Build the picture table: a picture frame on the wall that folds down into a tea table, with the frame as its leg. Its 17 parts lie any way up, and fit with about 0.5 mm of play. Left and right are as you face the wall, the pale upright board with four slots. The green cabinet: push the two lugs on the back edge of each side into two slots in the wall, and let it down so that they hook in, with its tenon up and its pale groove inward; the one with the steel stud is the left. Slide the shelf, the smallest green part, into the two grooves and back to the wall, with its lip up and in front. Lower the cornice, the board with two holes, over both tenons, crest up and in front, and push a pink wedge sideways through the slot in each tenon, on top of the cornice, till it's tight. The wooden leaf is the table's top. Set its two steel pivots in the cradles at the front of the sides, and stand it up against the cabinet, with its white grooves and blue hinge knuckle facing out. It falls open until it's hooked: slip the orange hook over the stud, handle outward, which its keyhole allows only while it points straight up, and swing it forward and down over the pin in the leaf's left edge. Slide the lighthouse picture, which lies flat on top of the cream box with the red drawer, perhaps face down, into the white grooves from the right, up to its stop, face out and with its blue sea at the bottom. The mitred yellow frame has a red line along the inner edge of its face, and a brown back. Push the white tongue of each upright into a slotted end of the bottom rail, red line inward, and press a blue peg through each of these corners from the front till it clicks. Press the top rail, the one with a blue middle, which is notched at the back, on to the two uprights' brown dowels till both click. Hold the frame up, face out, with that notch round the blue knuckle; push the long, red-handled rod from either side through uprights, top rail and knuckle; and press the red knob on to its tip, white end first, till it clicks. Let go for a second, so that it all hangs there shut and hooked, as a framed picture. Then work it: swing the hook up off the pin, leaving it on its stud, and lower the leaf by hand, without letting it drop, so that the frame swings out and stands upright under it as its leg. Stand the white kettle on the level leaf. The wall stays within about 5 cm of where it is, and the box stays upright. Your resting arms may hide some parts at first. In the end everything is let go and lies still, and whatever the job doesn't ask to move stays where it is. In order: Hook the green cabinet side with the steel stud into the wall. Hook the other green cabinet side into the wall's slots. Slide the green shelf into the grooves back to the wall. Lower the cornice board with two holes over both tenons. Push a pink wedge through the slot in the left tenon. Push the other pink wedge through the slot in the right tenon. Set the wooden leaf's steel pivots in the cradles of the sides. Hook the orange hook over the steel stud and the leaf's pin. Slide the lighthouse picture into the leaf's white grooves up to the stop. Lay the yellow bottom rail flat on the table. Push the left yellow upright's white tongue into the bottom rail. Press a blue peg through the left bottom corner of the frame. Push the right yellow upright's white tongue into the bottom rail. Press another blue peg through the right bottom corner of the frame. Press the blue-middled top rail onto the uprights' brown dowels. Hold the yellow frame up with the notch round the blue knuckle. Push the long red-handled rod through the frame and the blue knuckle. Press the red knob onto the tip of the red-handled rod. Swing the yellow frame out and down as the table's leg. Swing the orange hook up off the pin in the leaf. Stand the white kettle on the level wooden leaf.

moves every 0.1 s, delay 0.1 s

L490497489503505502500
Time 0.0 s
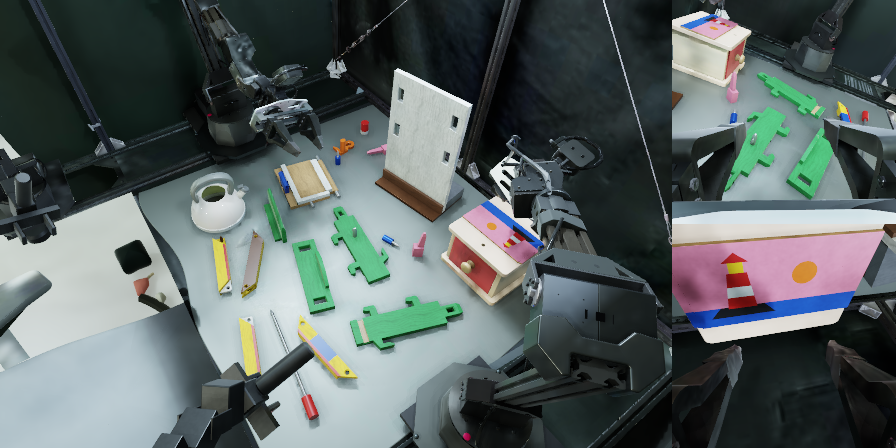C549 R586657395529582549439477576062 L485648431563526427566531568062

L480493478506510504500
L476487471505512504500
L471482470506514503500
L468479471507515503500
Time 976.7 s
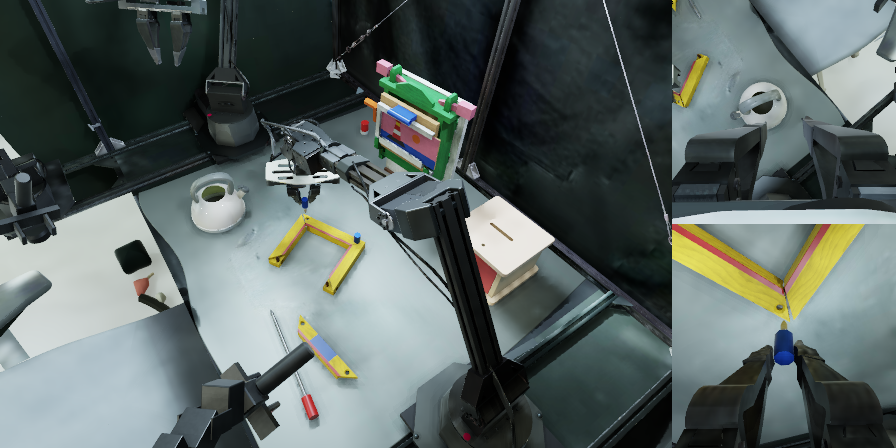C549 R479680423497596526400498495014 L418607445492587452599504490028

R503512496 L498501500
R502509496 L498501499
R502508496
R502508496
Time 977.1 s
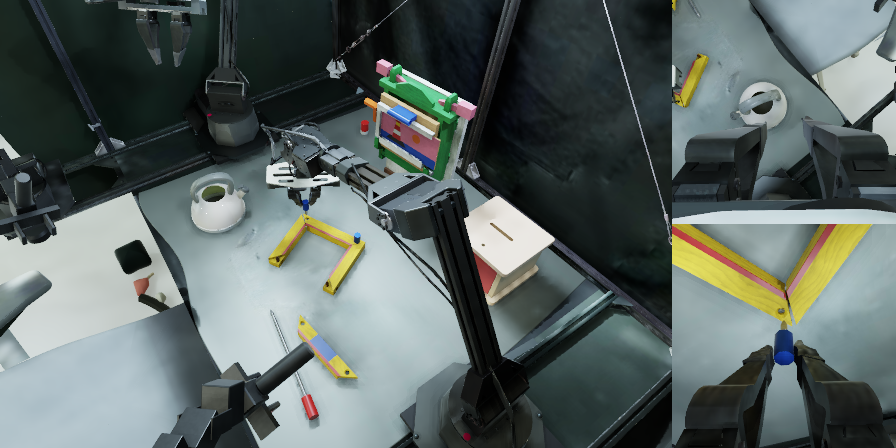C549 R479681423498596527400499495014 L418608444491588452599504490028

R502507496
R502507496
R502507496
R502507496
R502507496
R502507496
R502507495
R502507496
R502505497
R501504497
R501503497
R501504497
R501504497
R501504497
R502503498
R501503497
R501503497
R502503498
R501502499
R501503498
R501503498
R501503499
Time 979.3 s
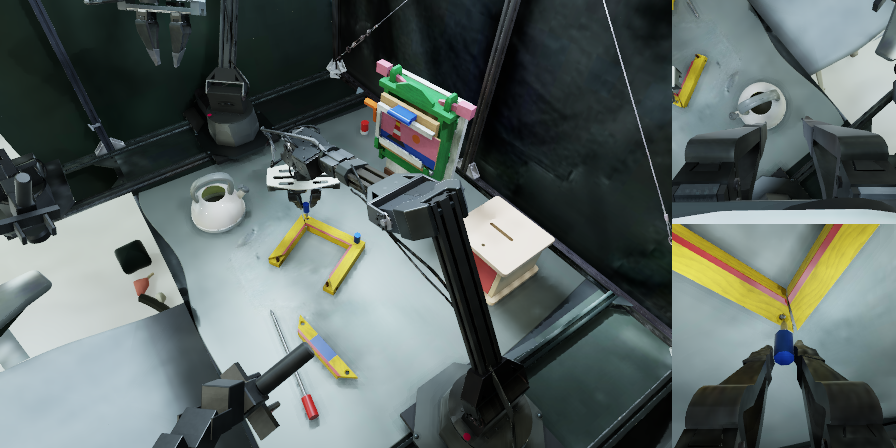C549 R480683422498597526400500496014 L418608444491588453599504489028

R501502499
R501503498
R501502498
R501501499
R501502499
R501502498
R502502499
R502502499
R501502499
R501502499
R501501499
R501501499
R501504498
R501506498
R501508498
R501508498
R501508499
R501508498
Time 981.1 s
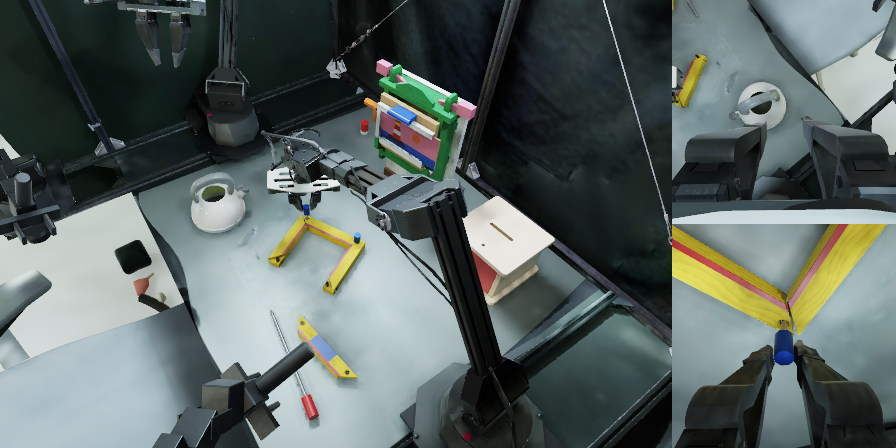C549 R480684422498597526400500496014 L418608444491588453599504489028

R501508498
R500505499
R502504499
R501503500
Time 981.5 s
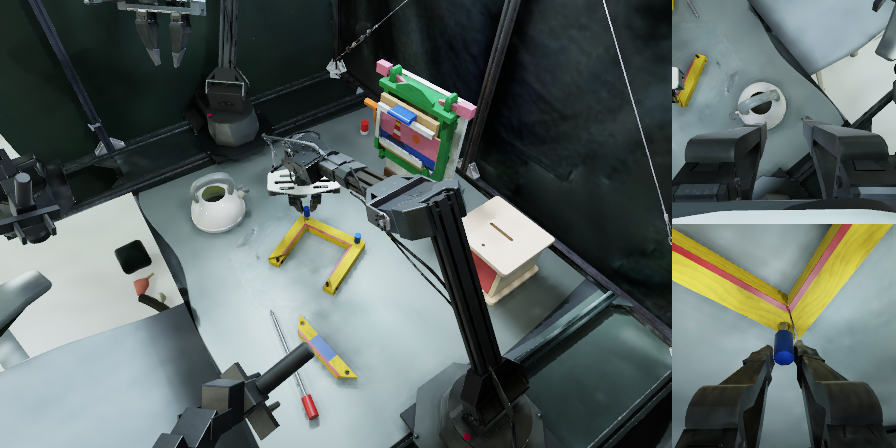C549 R480686422499597526400500496014 L418608444491588453599504489028

R501502499
R501503498
R501503498
R502503499
R501503498
R501502498
R501503498
R501503499
R501502499
R501502498
R501502498
R501503498
R502503499
R501503499
R500502499
R501503498
R501503498
R501502499
R501501499
R501501499
R498502499
R496503498
R497507499
R497506500
R497507501
R497508500
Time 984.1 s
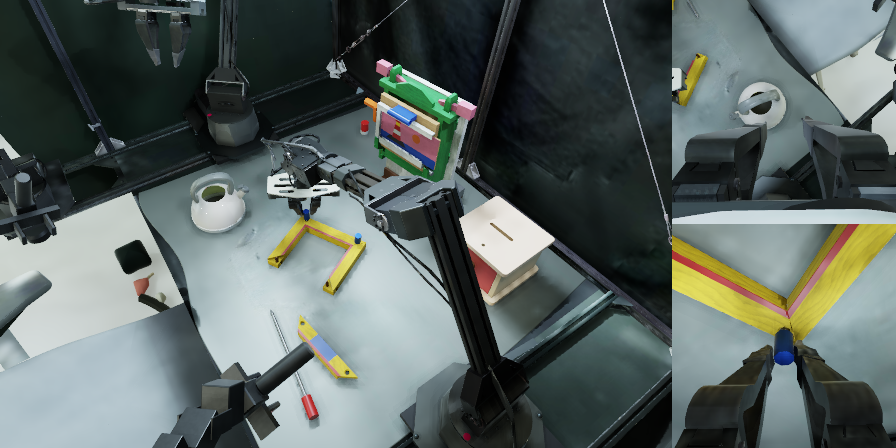C549 R479688421499597525400500496014 L418608444491588453599504489028

R498508500
R499508500
R500508499
R500507498
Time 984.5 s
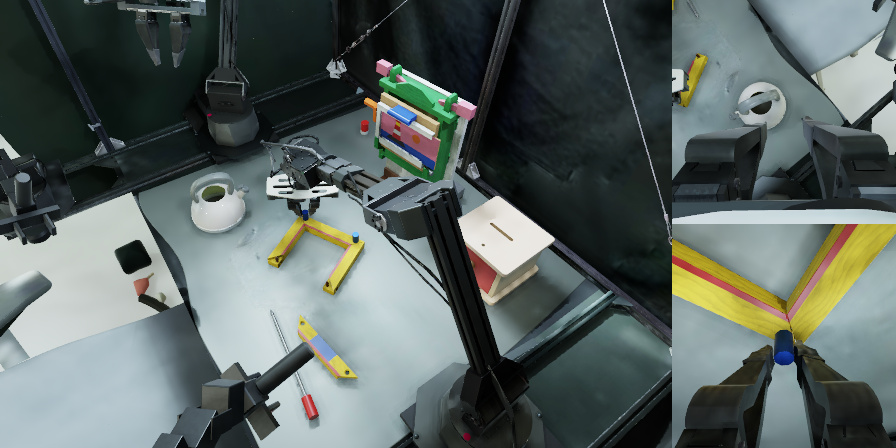C549 R479689422498596526400499496014 L418608444491588453599504489028

R501508497
R501508497
R501508497
R501508497
R501508497
R501507498
R501508498
R501508497
R501508497
R501508497
R501508497
R501508497
R501508497
R501510498
R501512498
R501513497
R503513497
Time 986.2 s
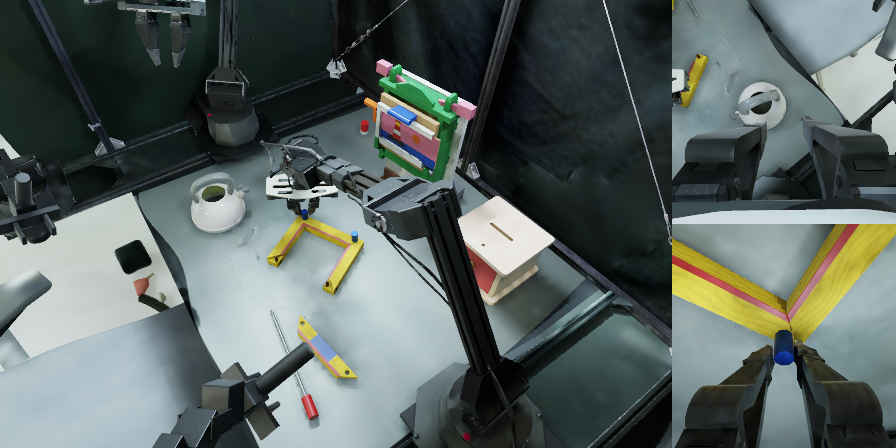C549 R478689422498596527400499495014 L418608444491588453599504489028

R502512496
R502512496
R502512496
R502512496
R503512497
R503513496
R502512496
R502512496
R502513496
R502512496
R502512496
R502512496
R502512496
R503512497
R502512496
R503512497
R502512496
R501506498499500499490
R500502499500500500490
R500502499500500500514
R499502499499500500510
R499502499499500500507
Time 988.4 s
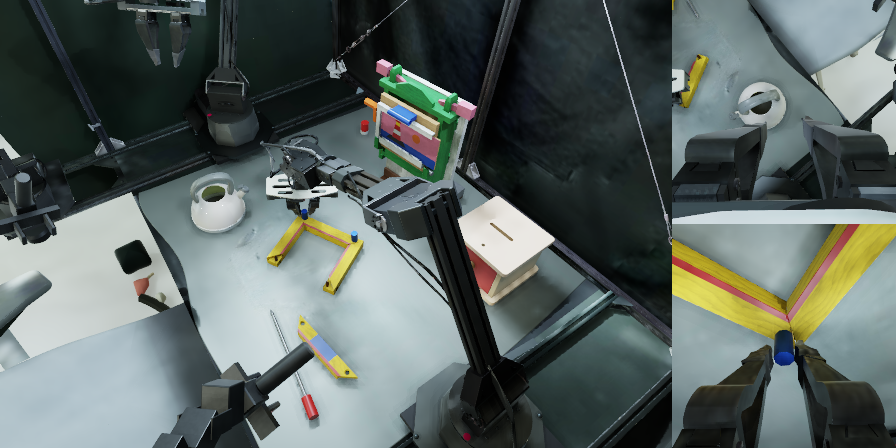C549 R478689422498596527400499495023 L418608444491588453599504489028

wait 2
R500498501
hold
R500498501
R499498501
hold
R500498501
hold
R500490499
R500481497
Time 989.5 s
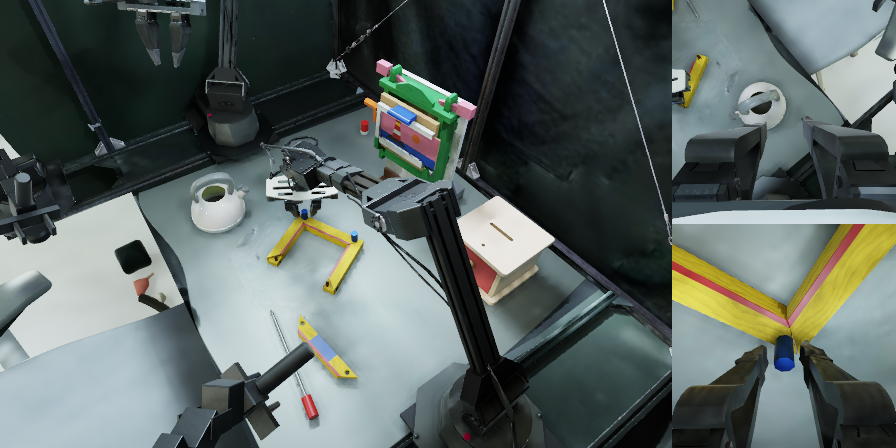C549 R479690422499597526400500496023 L418608444491588453599504489028

R499473495
R498466495
R497472497
R496481499
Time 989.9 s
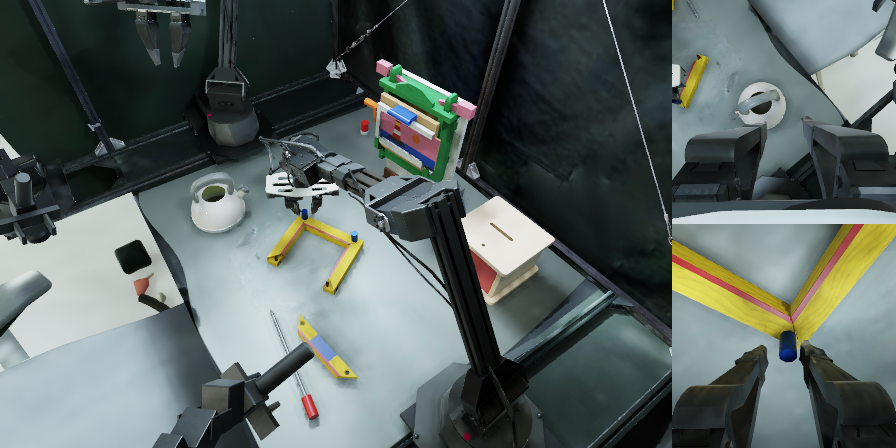C549 R479684419499597525400500496023 L418608444491588453599504489028

R497487501
R497488502
R498488502
R498488502
R497487503503500502500
R497487502503500502500
R497488502
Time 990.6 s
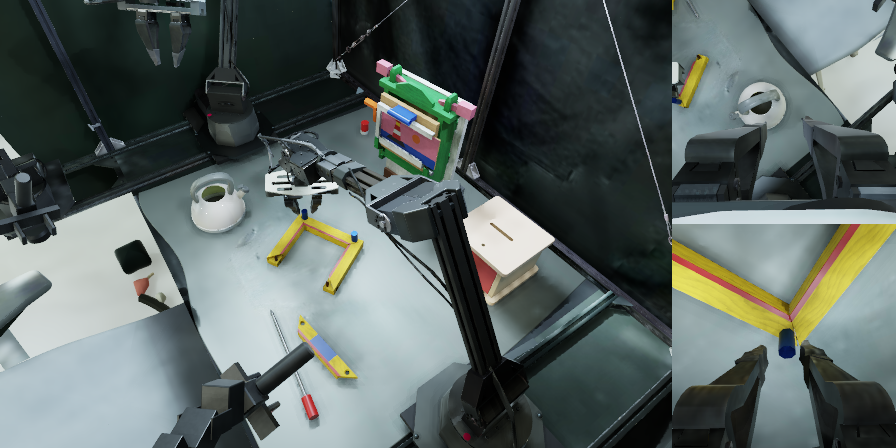C549 R479684419499597525400500496023 L418608444491588453599504489028

R498489501
R498490501
R498490501
R499490501
R498490500
R498490501
R499490501
R499490501
R499490501
R499491500
R499491501
R499493500
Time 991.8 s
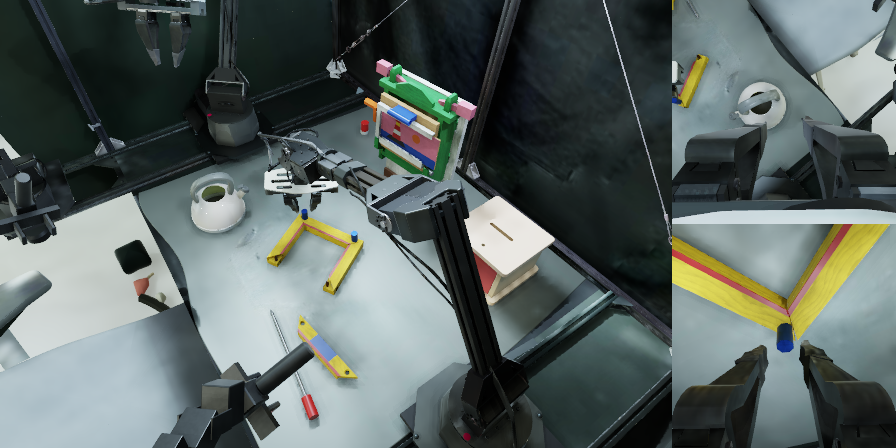C549 R479682420498596526400499496023 L418608444491588453599504489028

R499495500
R499495500
R499494500
R499495500
R499495500
R499496499
R499497499
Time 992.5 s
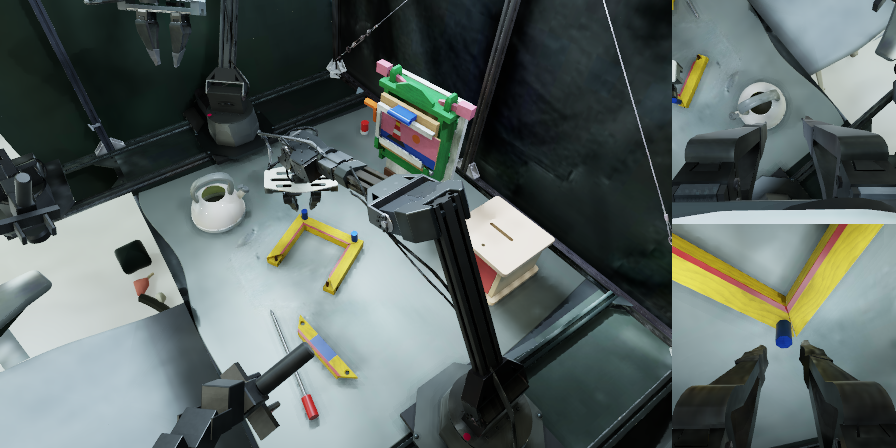C549 R478681420498596527400499496023 L418608444491588453599504489028

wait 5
R501502499
hold
hold
hold
hold
R499481495498498499507
R497463488496496498507
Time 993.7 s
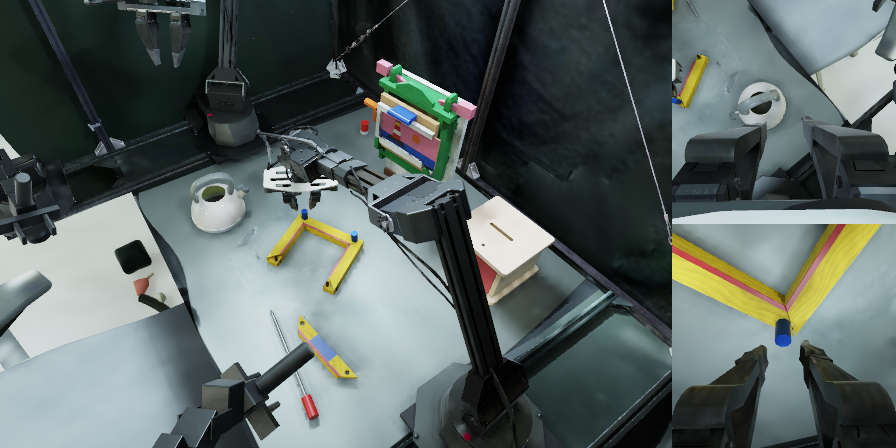C549 R479680419499597526400500496025 L418608444491588453599504489028

R493469478493493497510
R489486468491490496506
R489501467491490496500
R490506466490490496506
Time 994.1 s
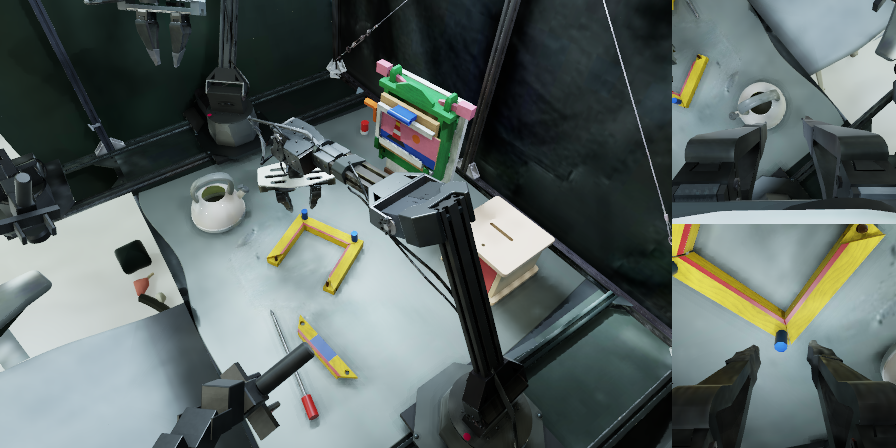C549 R477674409502599517401504486034 L418608444491588453599504489028

R495511463489490496506
R497512465489491496500
R497512462489490495505
R498513460488489495505
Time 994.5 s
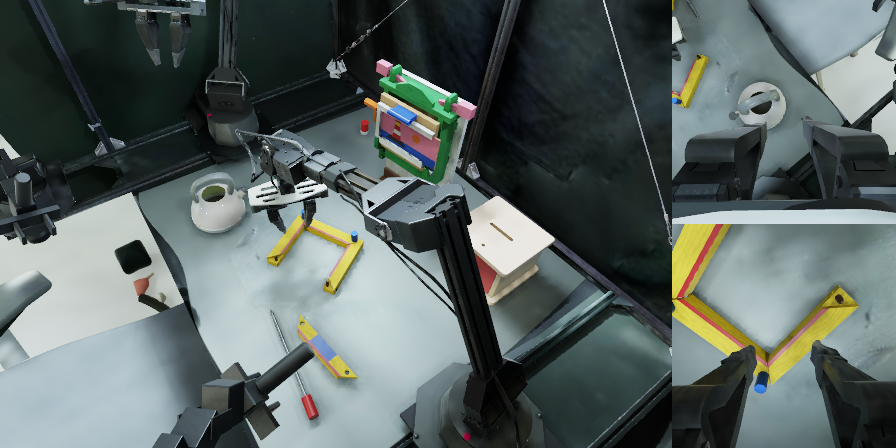C549 R476677397506600505404507475042 L418608444491588453599504489028

R498511463489490496500
R500511462488490495500
R502512461487490495500
R501510464488490495500
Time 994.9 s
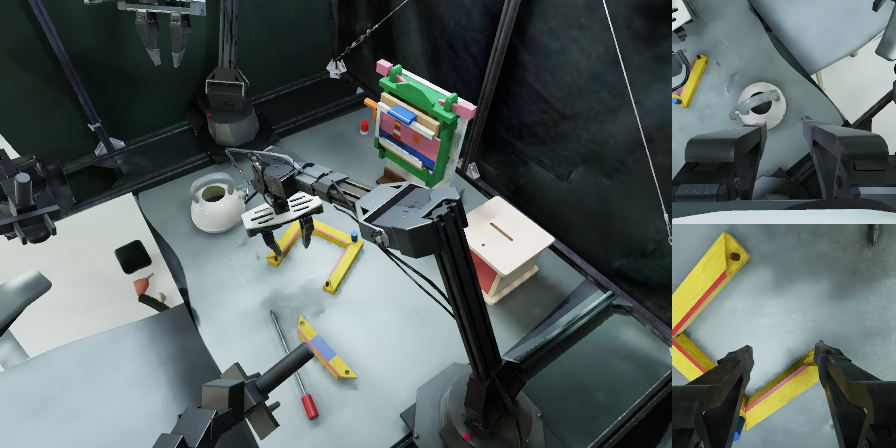C549 R475681384512599492408508462044 L418608444491588453599504489028

R502510462488490496500
R504510459487489495500
R504509463488490495500
R505506463488490495500
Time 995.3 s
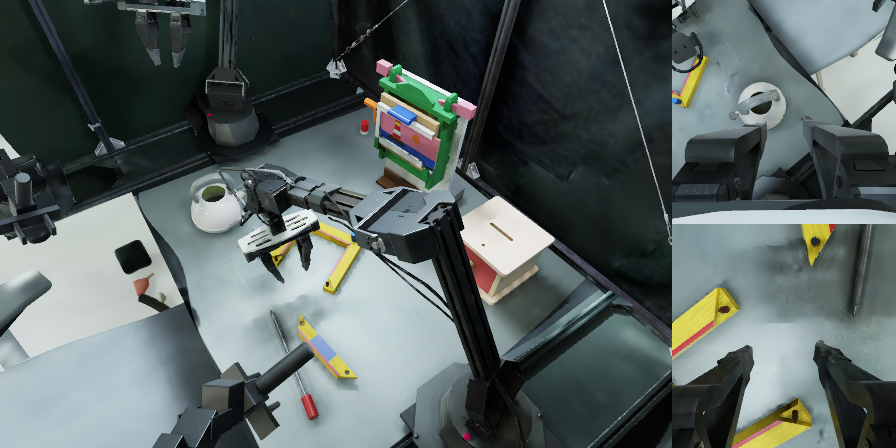C549 R476684372519596481414507450044 L418608444491588453599504489028

R506506463488491496500
R506506465488491496500
R505504477492494497500
R505503481493495497500
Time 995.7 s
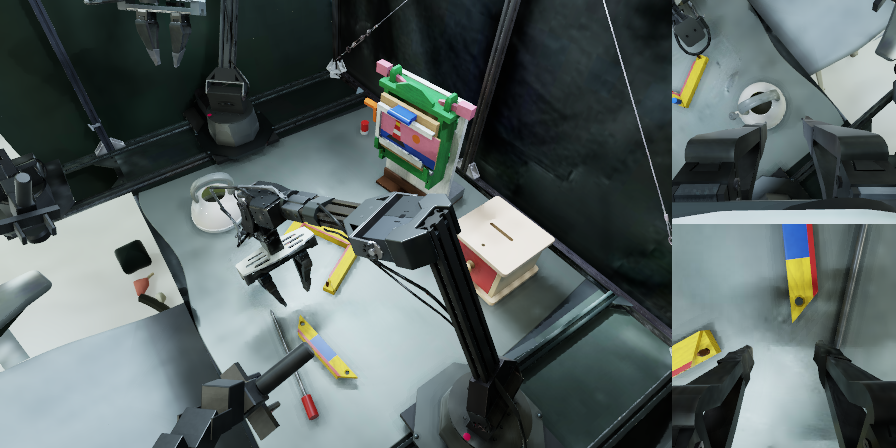C549 R478685361525593473419504441044 L418608444491588453599504489028

R505503482493496498500
R505502482493496498500
R504502483494496498500
R503502486495496498500
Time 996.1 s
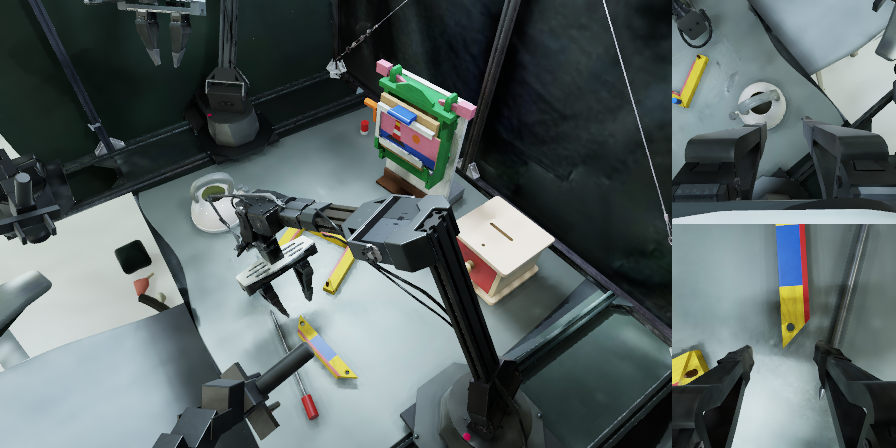C549 R479685356528590468422503437044 L418608444491588453599504489028

R503502487495496498500
R503502488495497498500
R503502489495497499500
R504503488495497498500
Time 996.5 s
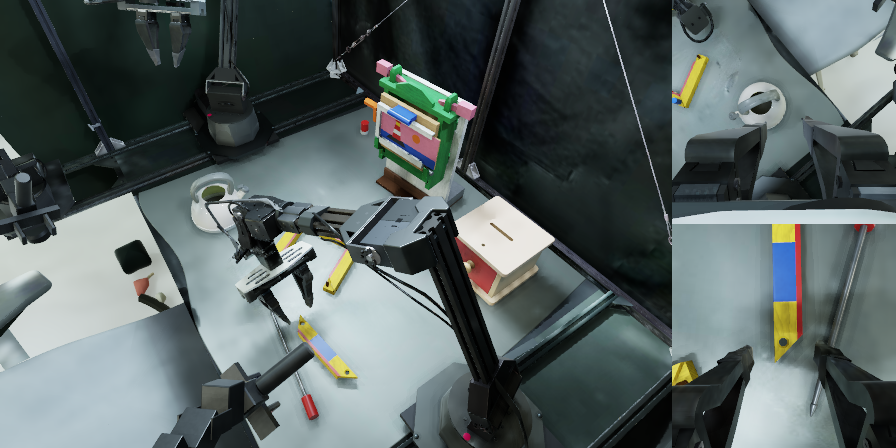C549 R480685353531589466424501435044 L418608444491588453599504489028

R503502491496498499500
R501502494497499499500
R501501496
R501502496
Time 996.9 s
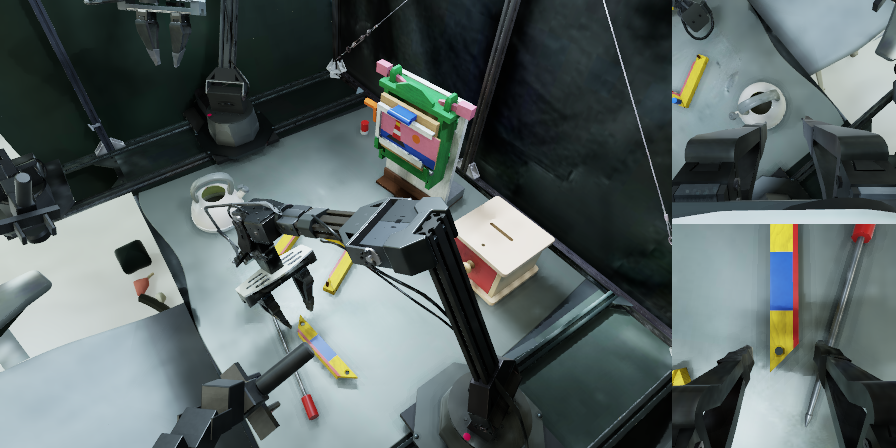C549 R481685352532588465425501434044 L418608444491588453599504489028

R502502497
R501502497
R501502497
R501502497
R501502497
R500502497
R501502497
R501502497
R501502497
R501502497
R503509494
R505513492
R505515492
R504514493497499499500
R504512493497499499500
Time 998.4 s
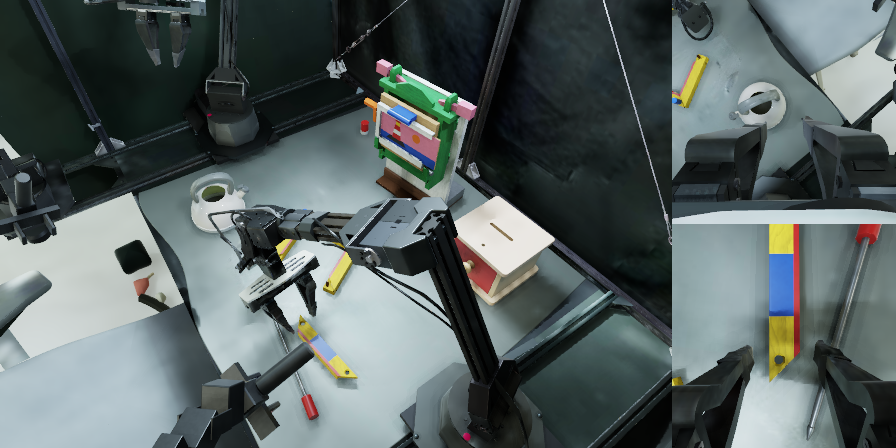C549 R482689350532588465425501434044 L418608444491588453599504489028

R504512493497499499500
R504512493
R504511493
R505512493497499499500
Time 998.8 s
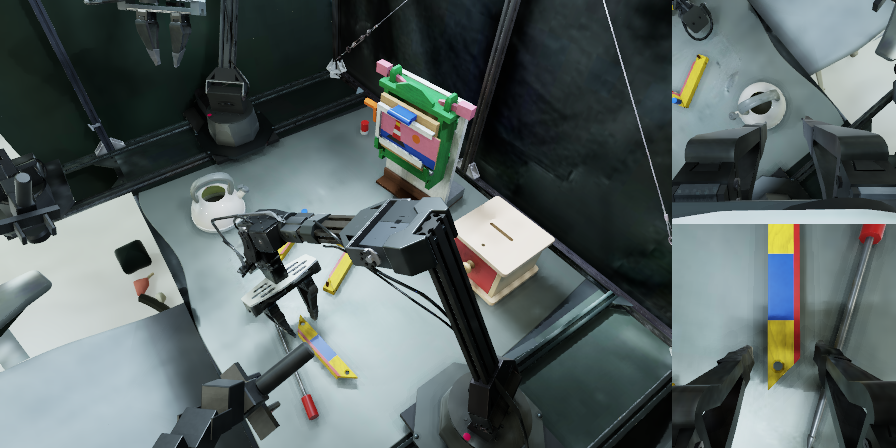C549 R483691349531588465425500434044 L418608444491588453599504489028

R505512493497499499500
R504510494497499499500
R503507496
R502506496
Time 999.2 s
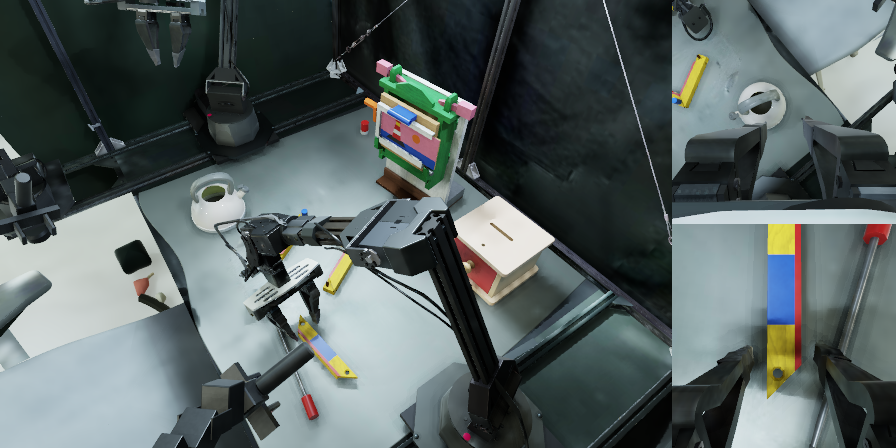C549 R483692349531588465425500434044 L418608444491588453599504489028

R502506495498499498500
R502506495498499498500
R502506495498499498500
R503506497497500498500
R503506497497500498500
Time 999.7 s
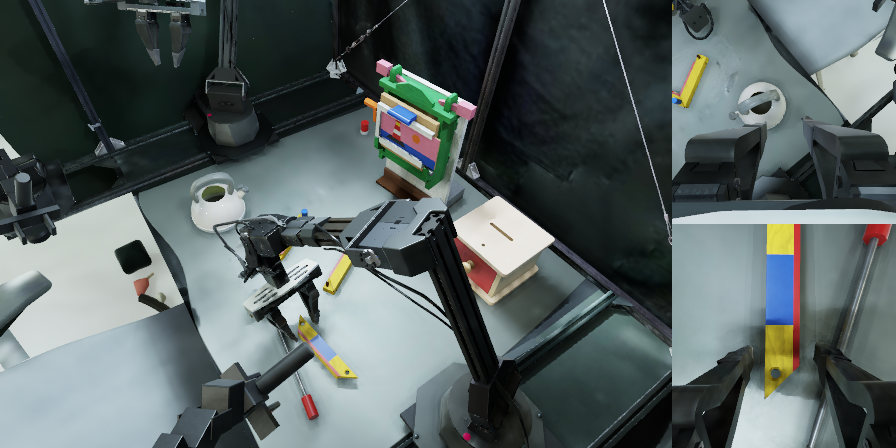C549 R483692348532588465426500433044 L418608444491588453599504489028

R502506497
R502505498
R502505498
R502505498
R503506498
R502505498
R502505498
R502505498
R502505497
R502505498
R503505498
R502505498
R502505498
R502504498
R502503499
R502503499
R502503499
R501503499
R502503500
R501502500
R501502500
R501502500
R501502500
R501502500
R500502500
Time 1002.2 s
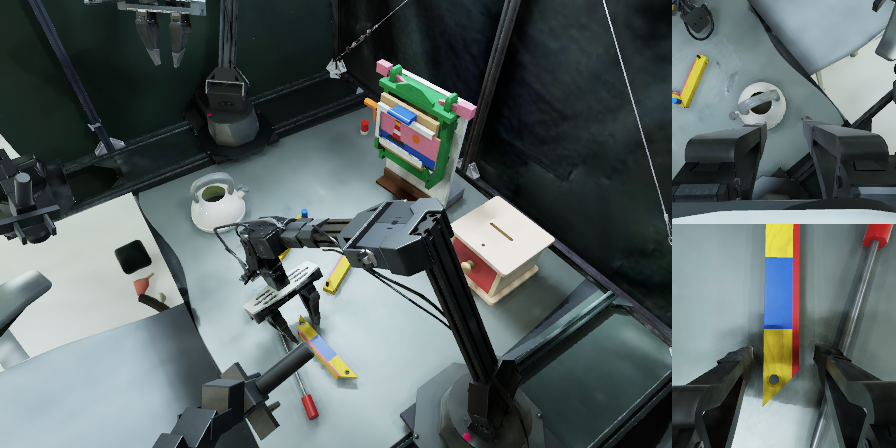C549 R483693348533587463426500433044 L418608444491588453599504489028

hold
hold
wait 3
R500500501501500500460
R500500501501500500460
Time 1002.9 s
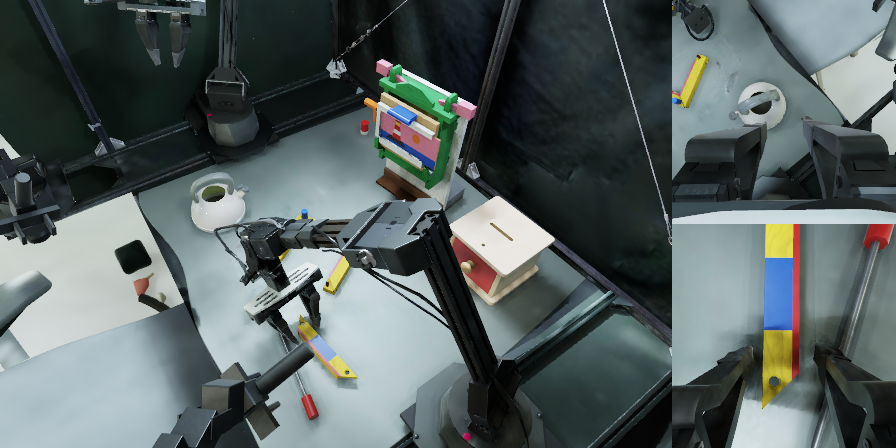C549 R484694348533587463426500433030 L418608444491588453599504489028

R500500500500500500470
R500500501500500501475
R500500501501501500475
R499500500501500500475
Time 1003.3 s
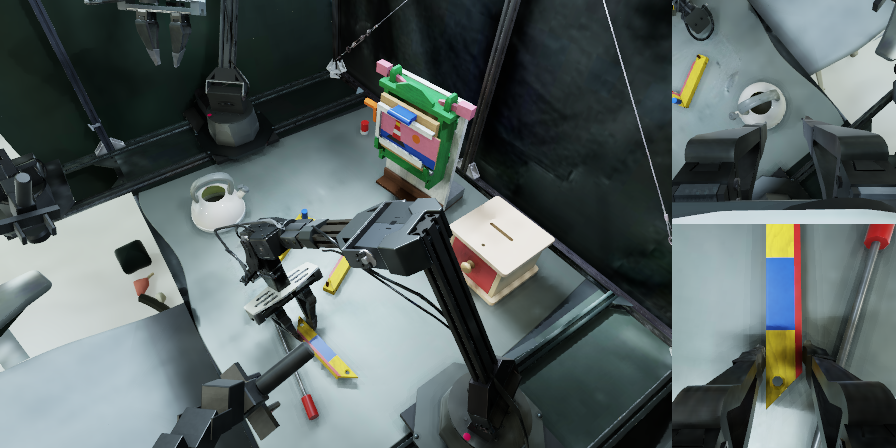C549 R484694348533587463426500433026 L418608444491588453599504489028

R500500500
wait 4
R500487500
R500474500
R498465502500504501490
R494462505502509502490
R492469509502516503490
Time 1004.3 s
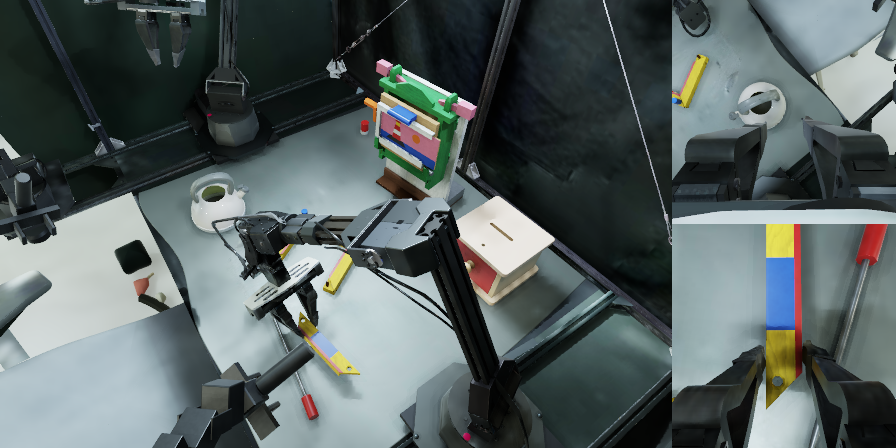C549 R484686347533586462424501435026 L418608444491588453599504489028

R492477512502520503490
R492482514501523503490
R491482514501523503490
R491481514501523503490
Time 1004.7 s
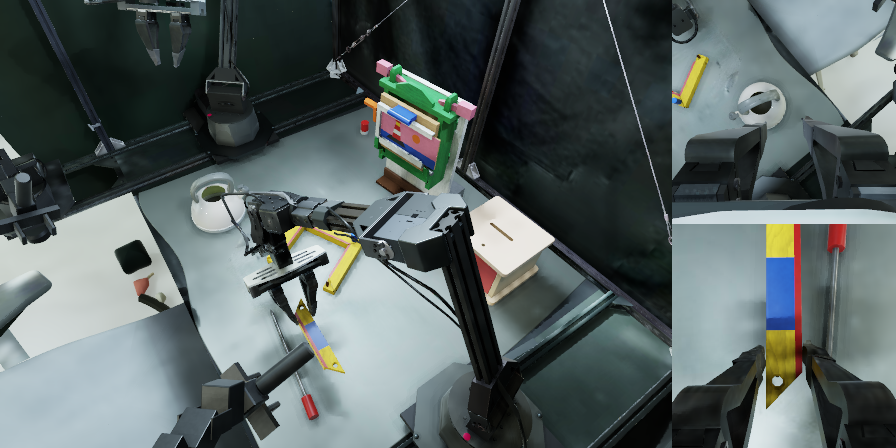C549 R482681351522586455410501457026 L418608444491588453599504489028

R490481515501523503490
R491481516500524502490
R491480517500524502490
R492479518500523503490
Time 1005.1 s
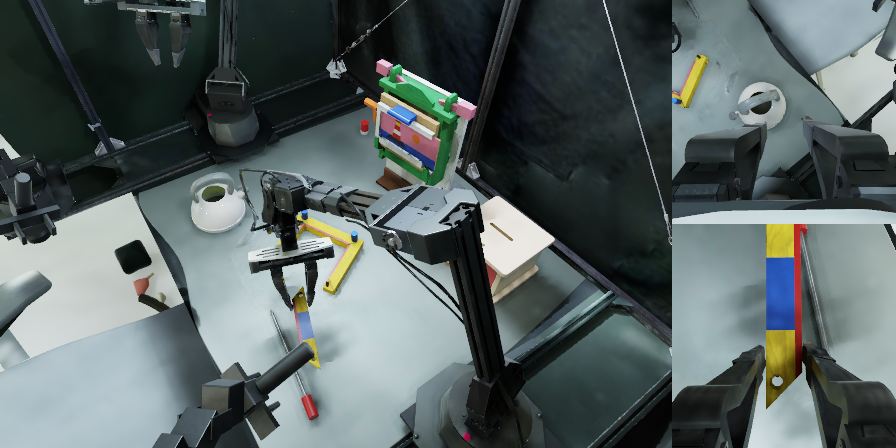C549 R480677355509586450401502485026 L418608444491588453599504489028

R492478518500523503490
R492478519499523502490
R492477520499523502490
R493476521498523503490
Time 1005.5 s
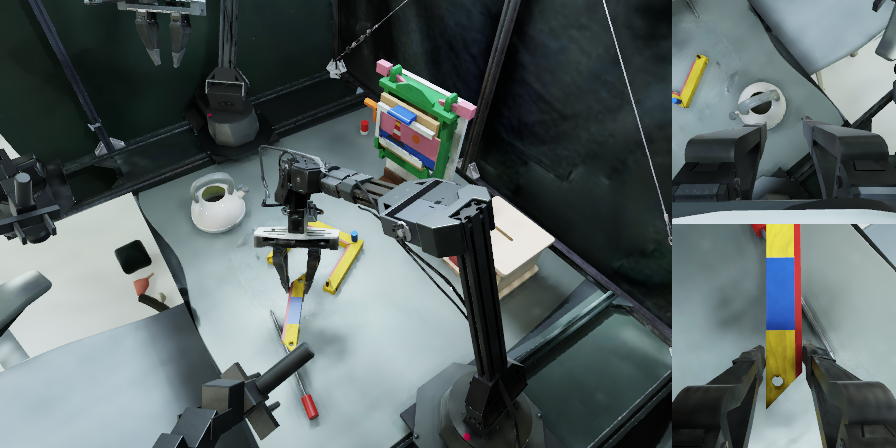C549 R479673361495585447401503514026 L418608444491588453599504489028

R494475521498523503490
R496475522498524503490
R496474522498523503490
R496474522497523503490
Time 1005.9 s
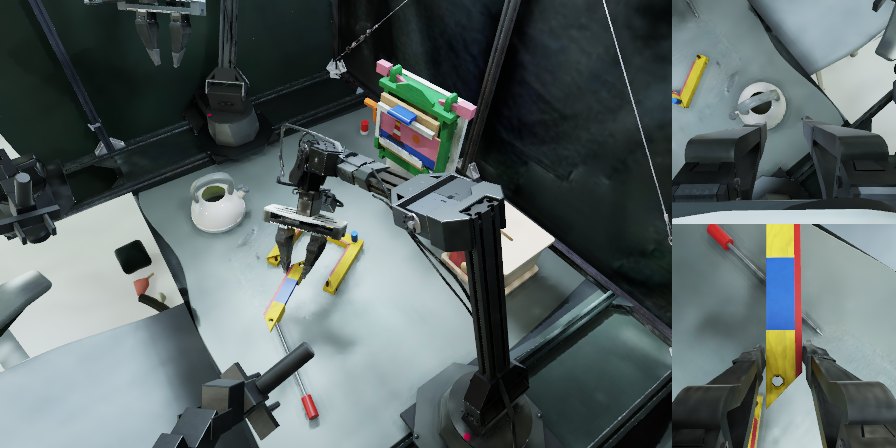C549 R478667367480582447409504541026 L418608444491588453599504489028

R497473523496523503490
R498472524496523503490
R499471524496522503490
R499470524496522503490
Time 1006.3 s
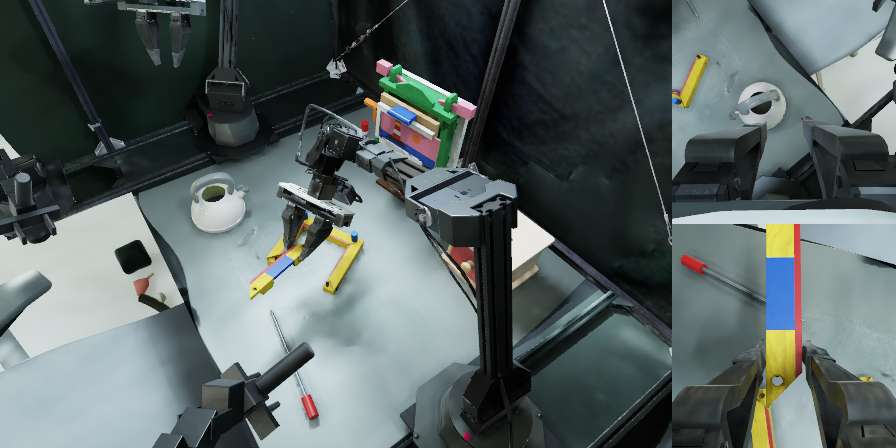C549 R478661374465578449424508564026 L418608444491588453599504489028

R500469524495522503490
R502468525495522504490
R504468525494522504490
R505467526494522504490
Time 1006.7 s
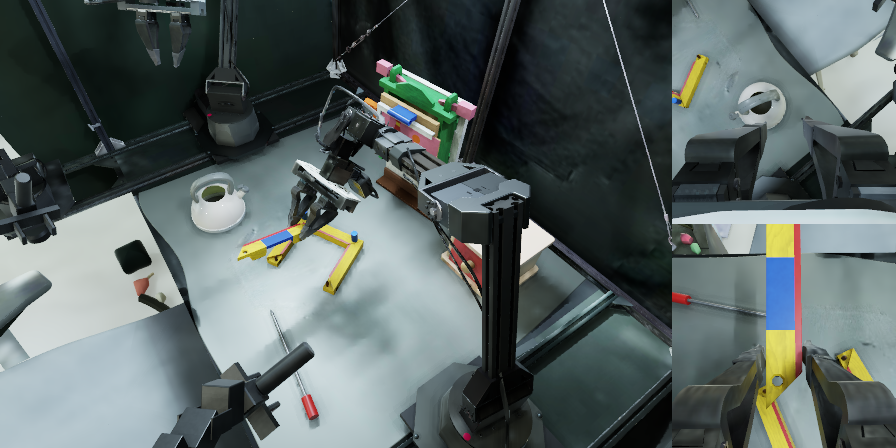C549 R479654382451574454444514582026 L418608444491588453599504489028

R506466526494521505490
R507466525493521505490
R509465525493521505490
R510464525493521505490
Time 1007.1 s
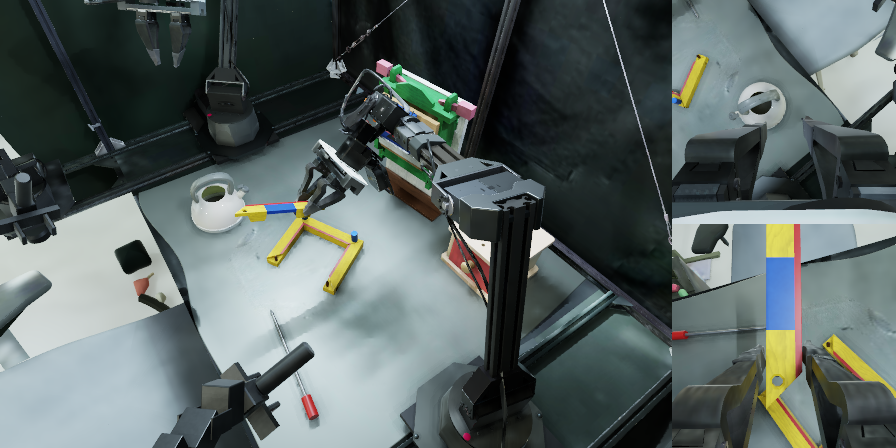C549 R482646390438567460467523591026 L418608444491588453599504489028

R510462524493520506490
R507471516496513505490
R503481508499506503490
R499487502
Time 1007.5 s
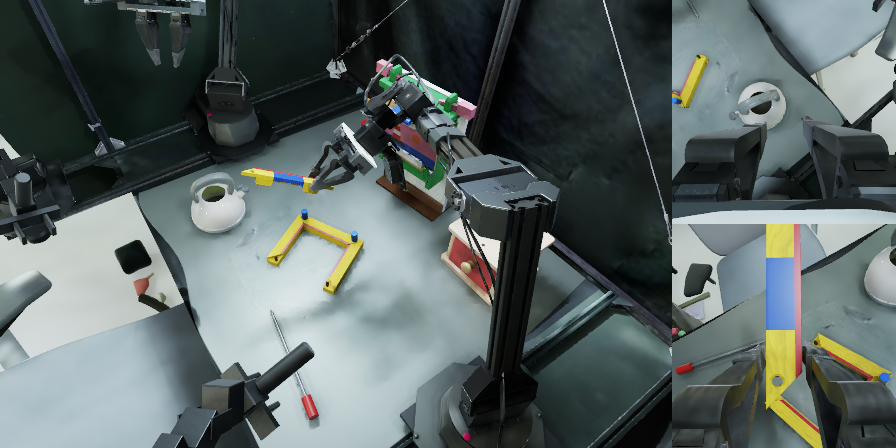C549 R486640397429562467483530594026 L418608444491588453599504489028

R497488501502500502490
R497489500502500502490
R498490500
R498490500
R498489500503500502490
R498490500
R498490500
